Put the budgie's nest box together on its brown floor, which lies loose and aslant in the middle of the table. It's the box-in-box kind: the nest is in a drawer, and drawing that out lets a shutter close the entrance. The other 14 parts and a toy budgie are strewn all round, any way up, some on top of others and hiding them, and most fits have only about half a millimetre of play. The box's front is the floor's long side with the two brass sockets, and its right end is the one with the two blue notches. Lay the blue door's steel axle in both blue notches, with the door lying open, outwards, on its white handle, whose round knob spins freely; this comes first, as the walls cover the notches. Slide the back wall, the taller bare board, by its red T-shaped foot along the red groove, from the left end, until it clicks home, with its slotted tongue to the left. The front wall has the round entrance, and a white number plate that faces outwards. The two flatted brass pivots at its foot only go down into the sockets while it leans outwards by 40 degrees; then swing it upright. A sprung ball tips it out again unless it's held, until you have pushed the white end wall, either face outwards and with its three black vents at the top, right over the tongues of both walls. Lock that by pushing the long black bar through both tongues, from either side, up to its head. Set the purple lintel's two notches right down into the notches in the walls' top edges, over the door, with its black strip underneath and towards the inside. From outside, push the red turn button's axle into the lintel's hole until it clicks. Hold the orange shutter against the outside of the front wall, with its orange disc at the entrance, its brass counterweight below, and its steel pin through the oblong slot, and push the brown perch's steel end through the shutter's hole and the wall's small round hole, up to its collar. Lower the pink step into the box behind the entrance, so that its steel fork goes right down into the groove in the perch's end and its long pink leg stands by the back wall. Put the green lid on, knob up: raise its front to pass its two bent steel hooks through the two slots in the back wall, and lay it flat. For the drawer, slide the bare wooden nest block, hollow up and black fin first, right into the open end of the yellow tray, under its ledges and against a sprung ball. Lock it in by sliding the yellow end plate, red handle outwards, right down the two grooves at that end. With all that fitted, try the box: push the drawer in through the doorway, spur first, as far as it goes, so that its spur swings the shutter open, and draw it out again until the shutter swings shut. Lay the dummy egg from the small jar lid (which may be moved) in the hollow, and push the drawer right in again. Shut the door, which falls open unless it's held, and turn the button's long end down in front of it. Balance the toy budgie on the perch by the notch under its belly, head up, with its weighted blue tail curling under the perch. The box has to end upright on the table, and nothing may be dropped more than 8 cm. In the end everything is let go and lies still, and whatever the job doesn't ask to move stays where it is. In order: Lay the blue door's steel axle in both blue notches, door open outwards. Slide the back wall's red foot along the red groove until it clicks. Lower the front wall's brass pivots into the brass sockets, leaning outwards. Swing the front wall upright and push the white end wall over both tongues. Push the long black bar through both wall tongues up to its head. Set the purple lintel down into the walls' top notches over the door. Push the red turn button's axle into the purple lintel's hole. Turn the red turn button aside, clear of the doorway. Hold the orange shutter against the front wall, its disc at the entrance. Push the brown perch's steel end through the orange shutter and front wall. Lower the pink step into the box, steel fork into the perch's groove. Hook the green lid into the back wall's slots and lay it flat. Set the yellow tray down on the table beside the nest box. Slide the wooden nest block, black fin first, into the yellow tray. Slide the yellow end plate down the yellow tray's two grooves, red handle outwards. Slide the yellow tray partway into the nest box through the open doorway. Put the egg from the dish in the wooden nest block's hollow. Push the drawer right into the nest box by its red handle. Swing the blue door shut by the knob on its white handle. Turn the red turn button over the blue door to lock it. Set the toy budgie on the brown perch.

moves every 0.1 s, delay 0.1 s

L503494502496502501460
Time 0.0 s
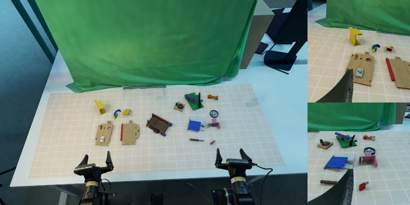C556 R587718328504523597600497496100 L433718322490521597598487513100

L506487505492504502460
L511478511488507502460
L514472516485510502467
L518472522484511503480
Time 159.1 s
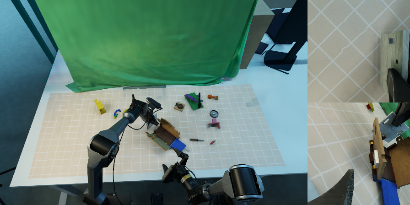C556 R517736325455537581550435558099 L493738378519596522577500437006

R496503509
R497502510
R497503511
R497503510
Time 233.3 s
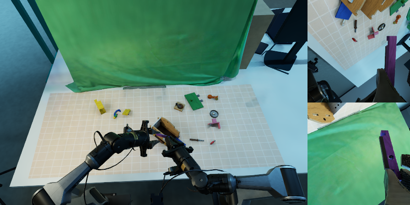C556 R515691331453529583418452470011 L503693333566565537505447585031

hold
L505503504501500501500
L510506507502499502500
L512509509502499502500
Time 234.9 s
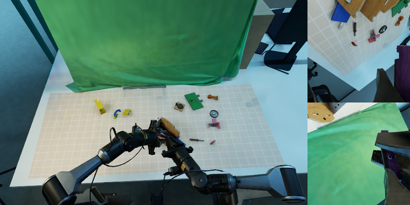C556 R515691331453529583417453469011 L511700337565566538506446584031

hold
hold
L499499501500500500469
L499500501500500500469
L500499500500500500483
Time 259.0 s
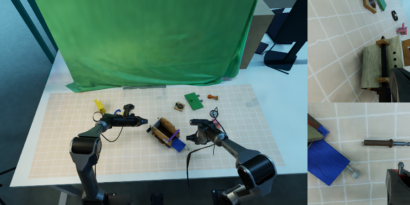C556 R556743347502599517600498503007 L488735375581552529559428464000

R473495496504473502495 L511503500500500497500
R472495497505473502495 L507501498
R472495497505473503495 L505501498
R471494497505474503495 L505501497
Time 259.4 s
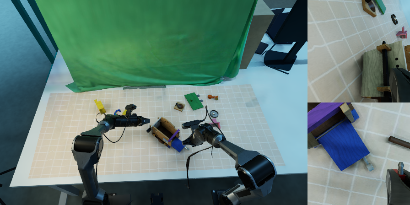C556 R549742345495598518595499531007 L491736376581550530559428464000

R470495497505474503495 L505501497
R470495498506474502495 L505500497
R470495500506475502495 L504500498
R477495502505483502495 L502499498
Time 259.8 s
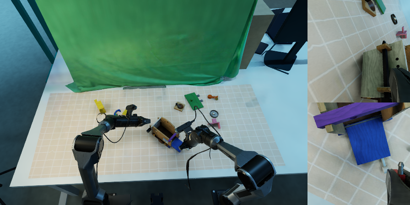C556 R542742343489598519583499556007 L491736376581550530558427464000

R479495503504487503495 L501499499
R480495504504489503495
R480495504504489502495
R483495504504492502495
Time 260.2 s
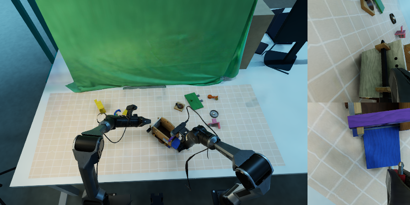C556 R537742343485597519573498568007 L492736376582549529557426464000

R485495505503494502495
R486495506503496502495
R486495506503496502495
R485495506503496502495
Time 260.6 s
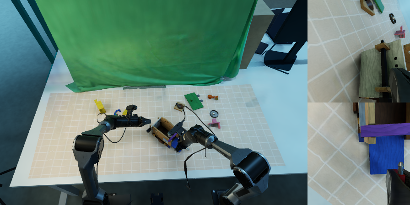C556 R534742344484597519570498572007 L492736375582549529557426464000

R486496506503496502495
R489495505503497502495
R491495503502497502495
R493495503502498502495
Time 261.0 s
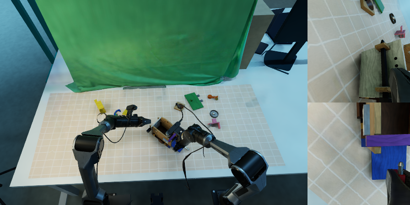C556 R532743345484597519568497573007 L492736375582549529557426464000

R493495502502498502495
R494495502502499502495
R494495502502499502495
R495496501502499502495
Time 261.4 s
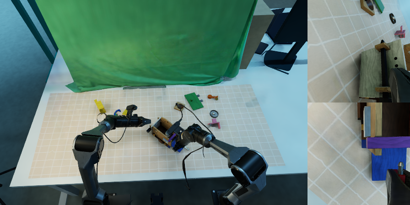C556 R531742345483597519567497574007 L492736375582549529557426464000

R496496501
R497497501
R499498501
R499498500
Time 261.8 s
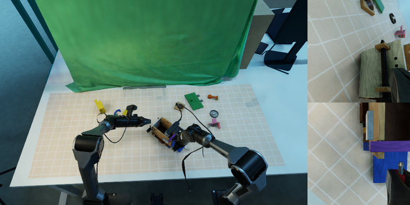C556 R530742345482596520567497575007 L492736375582549529557426464000

hold
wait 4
R499500502 L505502500
R498500503 L508503500
R498499503 L509504500
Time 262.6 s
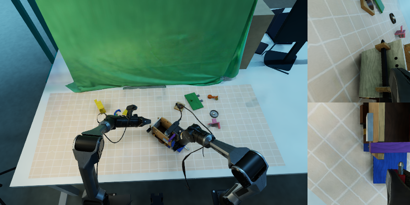C556 R530741346481596521566497575007 L492736375582549529557426464000

R498501503 L509504501
R498503502 L509504501
R498504502 L509504502
R500504500 L506503502
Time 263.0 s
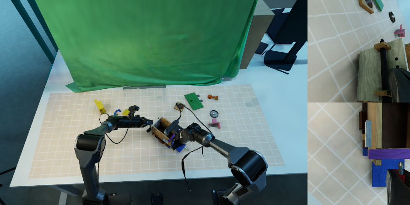C556 R528740347480596522566497575007 L495738375583549528556426464000

R501504499 L505502500
R501504499 L505500499
R501504499 L504500499
R501503499 L502501499
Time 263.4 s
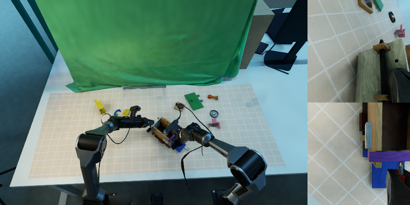C556 R528740347480596522566497575007 L497738375583549528556426464000

R501502498
R501501498
hold
hold
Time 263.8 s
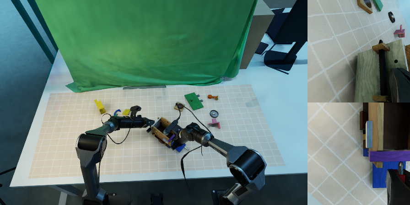C556 R528741347481596521566497575007 L497738375583549529556426464000

hold
hold
hold
L500498500
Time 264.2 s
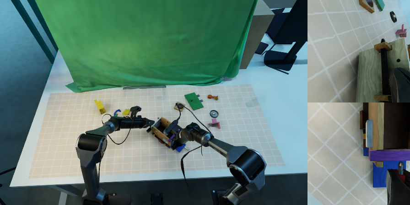C556 R528741347481596520566497575007 L497739375582549529557426464000

hold
hold
hold
hold
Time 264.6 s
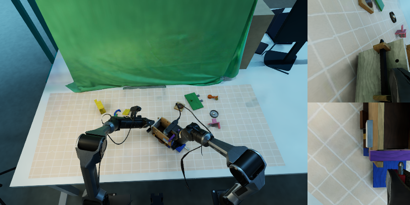C556 R528741347481596520566497575007 L497738375582549529557426464000

R500501501499500499495
R499501502
R498500503
R497500504
R498500503
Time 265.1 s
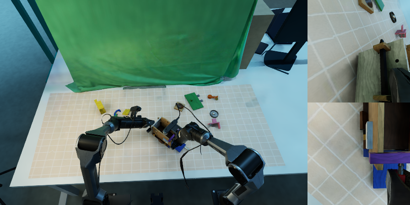C556 R528741347482596519567498575007 L497738375582549529557426464000

R499500502
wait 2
R499500502
R499501503
R498501504
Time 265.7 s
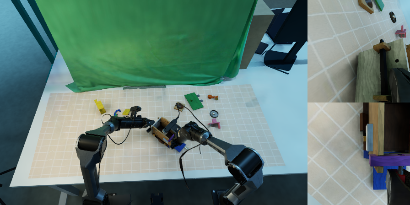C556 R527741348482596519567498575007 L497738375582549529557426464000

R496501504
R495501505
R495501506
R494501507
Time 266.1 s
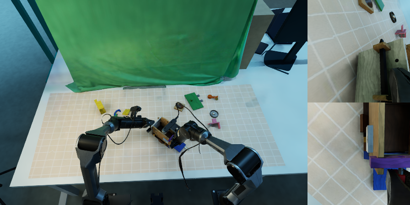C556 R527741348482597519567498575007 L497738375582549529557426464000

R495501507
R496502505
R498501504
R498501504
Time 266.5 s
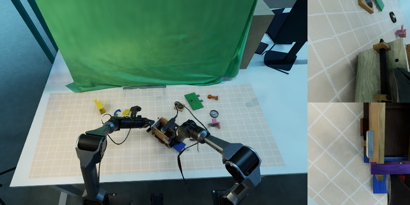C556 R526741349482597518567498575007 L497738375582549529557426464000

R498502504
R498501504
R498501504
R498501504
R498501503
R498501503
R498501502
R498501502
R499501502
R499501502
hold
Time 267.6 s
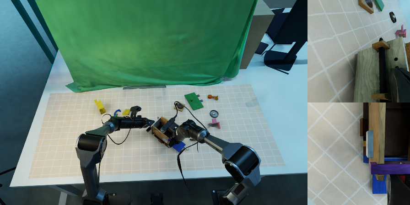C556 R525741350482597519566497575007 L497738375582549529557426464000

hold
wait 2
R500501500500500500514
R500501500500500500511
R500501500500500500507
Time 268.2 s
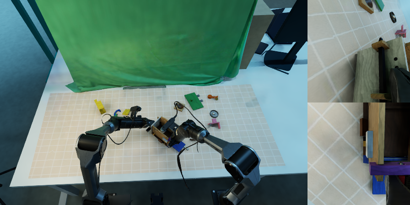C556 R525741350482597519566497575009 L497738375582549529557426464000

R501496499
R501496499
R501496499
R501496499
R501496499
R501497499
R501498499
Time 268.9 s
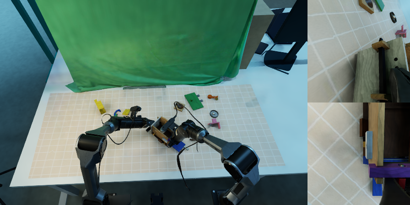C556 R525742350482597519567497575017 L497738375582549529557426464000

hold
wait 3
R506496495 L495496504
R512492490 L490492509500499501500
R516490486 L485485513
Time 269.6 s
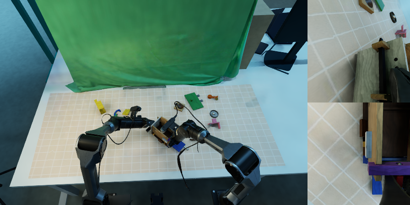C556 R525740350481596520567497575017 L497738375582549529557426464000

R520491484 L481480516501498501500
R520498491500501499500 L479474511501500502500
R519502499503502499500 L478469505500502504500
R516506505504503499500 L478468492500504509500
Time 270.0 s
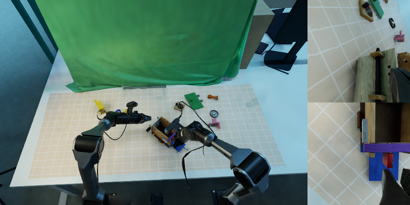C556 R530736347481595522567496574017 L492731379581550530559427465000

R513506509506503500500 L477470482499504513500
R510506508505502500500 L481478482499503513500
R510506508505502500500 L478482479499502515500
R510506508505503500500 L475483477499500517500
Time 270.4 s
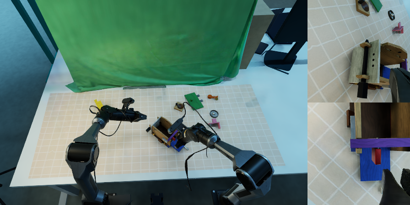C556 R533737349480594529568492573017 L486721373576560526565434463000

R509505507504503500500 L476485479500499516500
R509505507504503500500 L472486479500497517500
R510505508505503500500 L469488478501496518500
R509506507504502500500 L472492481501496516500
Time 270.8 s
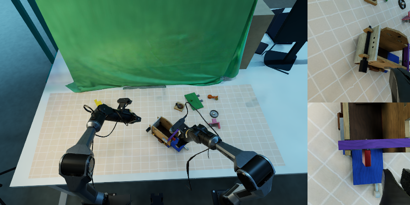C556 R535738352480592534570489571017 L479715366564572527576446463000

R510506508506502501500 L470491482502494516500
R511506510507502502500 L467490481503492517500
R510505508506502502500 L472492485503493514500
R509505508506502502500 L469490485504492515500
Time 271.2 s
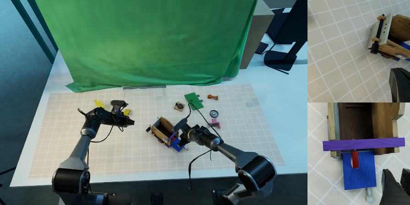C556 R537739354479589540571485569017 L471710360551580531585460466000

R509505508507502502500 L467489485505491515500
R508505507506502502500 L471490488505491513500
R508504507506502502500 L469489489506490513500
R507504506507501503500 L466487488507489513500
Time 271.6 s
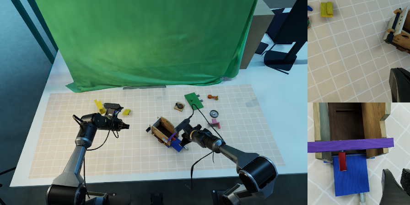C556 R539740357477585548573482567017 L461705353533586539593477473000

R506504505506501502500 L470489490506490511500
R506504504507500503500 L470488491507490511500
R506503504507500505500 L469487490508489511500
R505503503508499506500 L470486491508490510500
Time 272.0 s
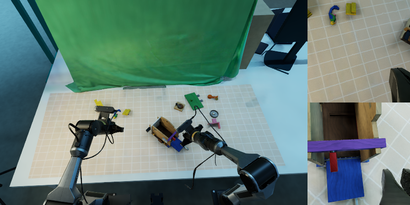C556 R541740359474580554573480565017 L452701348518586548598490482000

R503503502509498506500 L472487492508491509500
R501502500508498507500 L482493496505494505500
R500502498508497508500 L491497499503496503500
R498501496507497509500 L496500502
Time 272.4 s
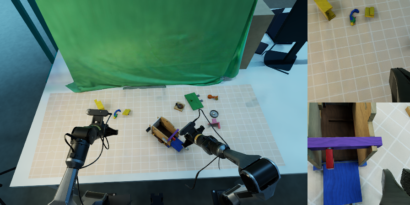C556 R541740359468573560574479564017 L445697345507584554599499489000

R496501493506496510500 L497500503
R495500491505496510500 L497501503
R494500489505496511500 L498500503
R492499486504495511500 L498500503
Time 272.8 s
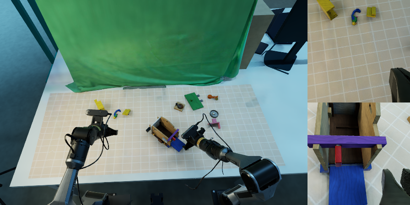C556 R540740358459565564573482566017 L444697345506584555600499491000

R491499485504494512500 L499499503
R494499489502496509500 L500500502
R494500489501497508500
R494501489500497507500
